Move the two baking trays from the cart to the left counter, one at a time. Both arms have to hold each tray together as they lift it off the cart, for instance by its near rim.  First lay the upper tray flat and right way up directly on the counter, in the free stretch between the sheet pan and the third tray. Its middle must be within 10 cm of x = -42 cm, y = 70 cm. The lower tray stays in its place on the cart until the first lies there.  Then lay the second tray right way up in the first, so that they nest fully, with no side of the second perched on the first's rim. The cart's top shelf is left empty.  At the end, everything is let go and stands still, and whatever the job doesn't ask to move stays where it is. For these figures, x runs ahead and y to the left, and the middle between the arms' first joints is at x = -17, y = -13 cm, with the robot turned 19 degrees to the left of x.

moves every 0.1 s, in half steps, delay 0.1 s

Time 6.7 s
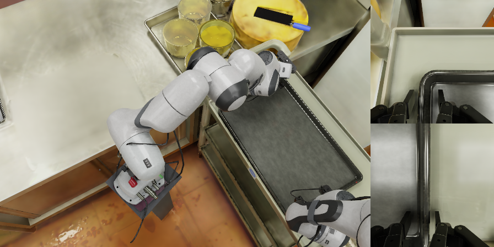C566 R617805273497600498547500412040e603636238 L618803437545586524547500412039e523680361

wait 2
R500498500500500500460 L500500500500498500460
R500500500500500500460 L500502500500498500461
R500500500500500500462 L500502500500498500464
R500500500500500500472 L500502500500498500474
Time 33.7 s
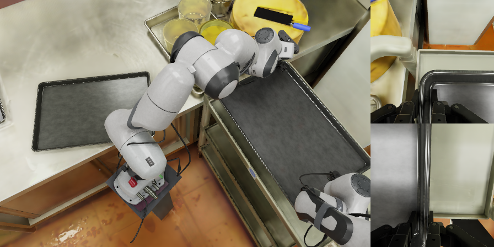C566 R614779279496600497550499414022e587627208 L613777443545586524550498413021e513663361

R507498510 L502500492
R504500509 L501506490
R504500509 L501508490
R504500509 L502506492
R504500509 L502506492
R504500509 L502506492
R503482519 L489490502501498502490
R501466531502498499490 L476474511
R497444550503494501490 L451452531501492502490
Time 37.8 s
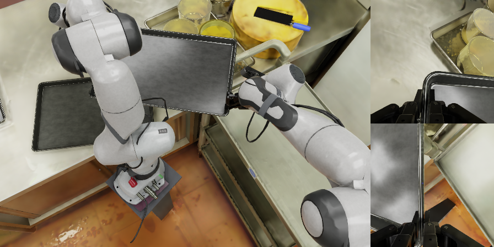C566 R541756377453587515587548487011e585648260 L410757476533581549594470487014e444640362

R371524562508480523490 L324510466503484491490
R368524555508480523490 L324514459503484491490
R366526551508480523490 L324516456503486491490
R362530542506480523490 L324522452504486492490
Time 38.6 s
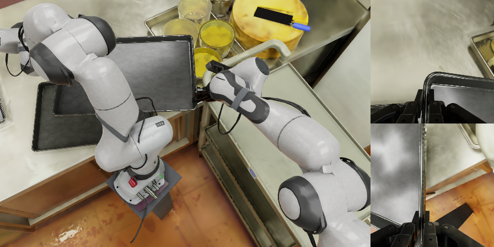C566 R507758384442581510581558505011e577662272 L358757455527578556593464507013e427645361

R337582508503488515490 L322576460502496496490
R333604499503492512490 L329600470
R332622494502496511490 L333618477
R341646489501500509490 L346644482502504496490
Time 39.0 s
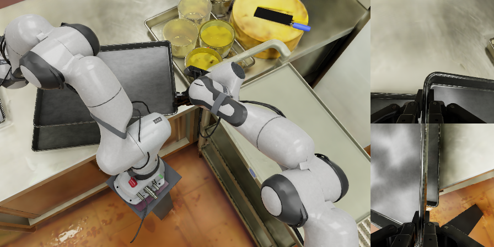C566 R485766382438579506579561511011e569671276 L333764445524578558592463512013e414656363

R349662483503500508490 L357662485502506496490
R377674486503502508490 L386674492504506495490
R401676492503502508490 L411678500504508495490
R432664502503502508490 L441664508506508494490
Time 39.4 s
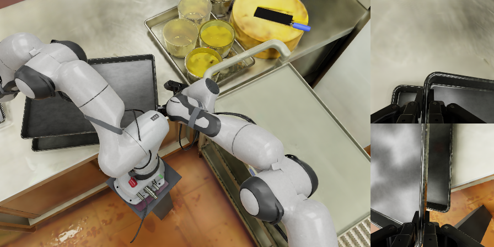C566 R466784377438578505578561511011e559685279 L314783439523579557592464513013e400675365

R453648509503504508490 L463646513507508496490
R472622516504504507490 L478618514507506496490
R481602518506504508490 L486594514508506497490
R485580517506502508490 L488570511508506497490
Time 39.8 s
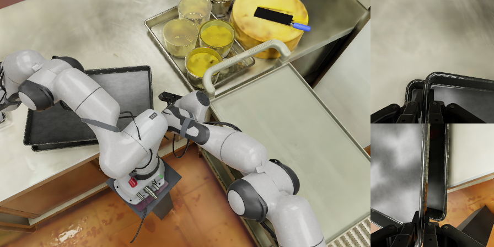C566 R460802375438578504578561510011e554699280 L309802439524579556592463512012e393692365

R487566516506502508490 L490556507508504497490
R489552512506502506490 L492542503508504497490
R489542509506500506490 L493532500506504498490
R492536506506500506490 L494528499505504497490
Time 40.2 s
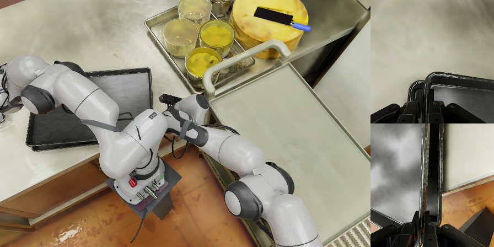C566 R459807377437578505578562510011e553706280 L308807440525579557592463511012e392698365

R493534504505500504490 L496526498505504497490
R494534502505500504490 L498526497505504497490
R494536502 L499528496505502497490
R496534501 L499526496505502497490
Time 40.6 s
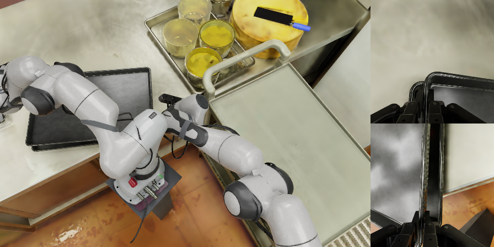C566 R459808377437577506577562511011e552707280 L307807440525578557592463511012e391700365

R496526501 L500518500
R494514502 L501506504
R494500502 L502496506
R494490502 L502492506
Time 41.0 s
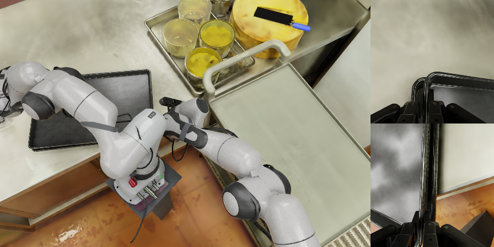C566 R459813377436577507577563512011e552711280 L307811439526577559591461510012e390704363

R496488501 L502492503
R497490499 L502496499
R498494497 L504500495
R499496496 L504502495
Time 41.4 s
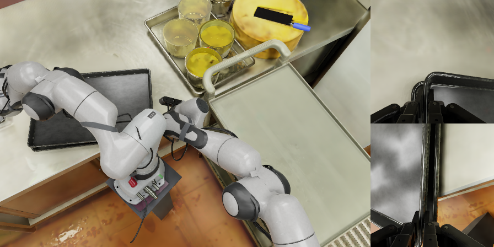C566 R458812378436576507577563512011e552711280 L307810440526576559592461509012e390704363

R499496496 L504502495
R499498498 L503508493
R498498501 L501514490
R497500502 L499520488
R498502504 L498524487
R496504505 L498530487
R496506505 L498532487
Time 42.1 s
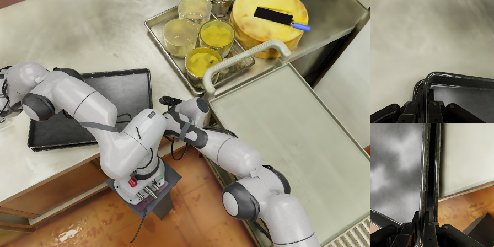C566 R459812378436576508576564512011e552712280 L306811439526576559592461510012e389705363

R496508505 L498532489
R493508504 L499530491
R494506502497498499529 L501524494498502501527
R494504499497498499529 L502518496498502501527
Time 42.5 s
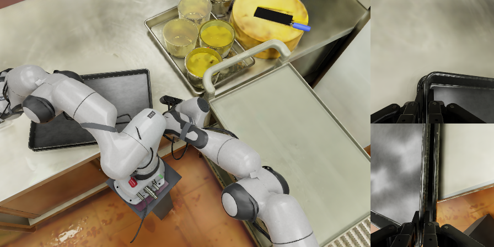C566 R459813379435576508576564512011e552714280 L305813438526576559592461510012e389707362

R494500499496498498528 L503512498498502501527
R498504494496498498520 L502508499497502499518
R504512492495498496511 L496510498498500501508
R511520491492500496500 L495512496
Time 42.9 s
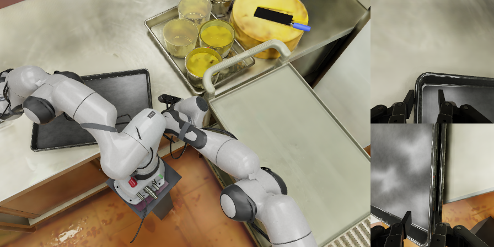C566 R456810381434575509575565513039e551715279 L306814438527576559592461508040e389708362

R521518488492500496500 L493506490
R533518485491500494500 L490496485
R548500482493500493500 L486474476
R560482479493500493500 L485454467
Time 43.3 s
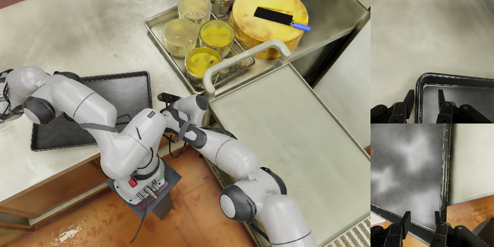C566 R456808382433574509574565513040e551714279 L306814438527576559592461508039e388708361

R582448474493498493500 L489420452
R597422469493498493500 L496392440
R610404460493496493500 L509370434
R619398452493496490500 L520360433
